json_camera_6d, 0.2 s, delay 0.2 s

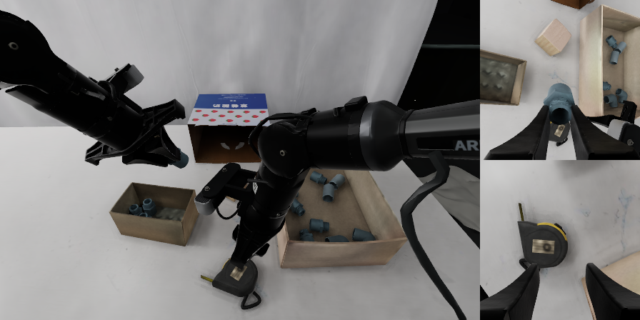R 21 136 422, -18 71 69, 47 -55 69, 44. L -117 -8 396, 44 40 80, 88 -38 -30, 18. Camera 482, -1 -77 -63
{"right": {"position": [0.021, 0.136, 0.422], "rotation": [-0.867, -0.441, 0.232, 0.466, -0.554, 0.689], "gripper": 0.044}, "left": {"position": [-0.117, -0.008, 0.396], "rotation": [-0.190, -0.834, 0.518, 0.875, -0.383, -0.295], "gripper": 0.018}}

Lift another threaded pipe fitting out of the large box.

{"right": {"position": [0.130, 0.095, 0.434], "rotation": [-0.416, -0.654, 0.632, 0.871, -0.087, 0.483], "gripper": 0.036}, "left": {"position": [-0.181, 0.046, 0.493], "rotation": [-0.457, -0.581, 0.674, 0.886, -0.365, 0.286], "gripper": 0.000}}
